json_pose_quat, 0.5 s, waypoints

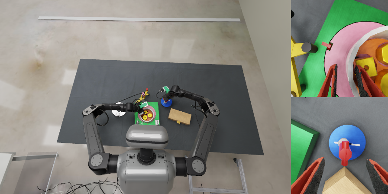R 502 -171 132, 16 8 -98, 50 -87 1, 60. L 410 39 91, 24 -44 -87, -89 -45 -1, 26. Camera 78 5 1225, 37 1 -93, 3 -100 0
{"right": {"position": [0.502, -0.171, 0.132], "rotation": [0.018, -0.962, -0.256, -0.089], "gripper": 0.060}, "left": {"position": [0.410, 0.039, 0.091], "rotation": [0.130, 0.822, -0.508, 0.224], "gripper": 0.026}}

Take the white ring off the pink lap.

{"right": {"position": [0.502, -0.171, 0.131]}, "left": {"position": [0.410, 0.038, 0.090], "rotation": [0.134, 0.822, -0.505, 0.225], "gripper": 0.000}}
